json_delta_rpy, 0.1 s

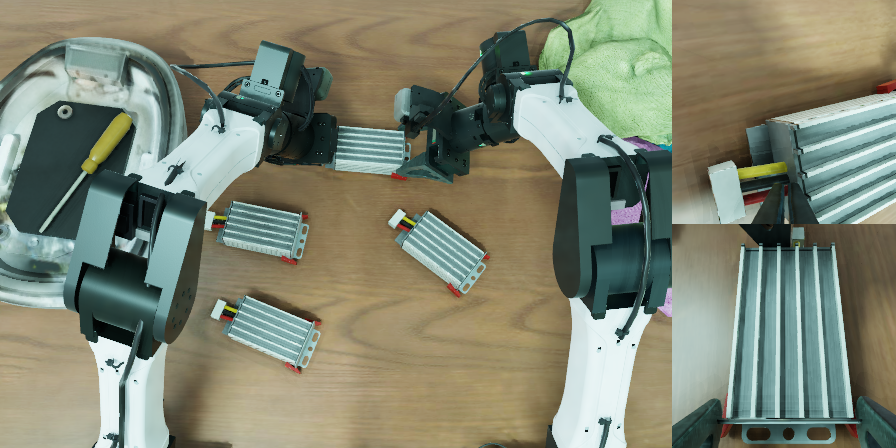R 452 -81 32, 6 72 -69, 100 -9 -1, 64. L 454 32 35, 27 -48 -84, -22 -88 43, 3. Camera 30 27 906, 33 -1 -94, 0 -100 1

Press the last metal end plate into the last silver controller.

{"right": {"position": {"x": 1.3, "y": -5.1, "z": -0.1}, "rotation": {"roll": -0.1, "pitch": -0.2, "yaw": -0.3}, "grip": 0.59}, "left": {"position": {"x": 1.4, "y": -4.4, "z": -0.4}, "grip": 0.04}}
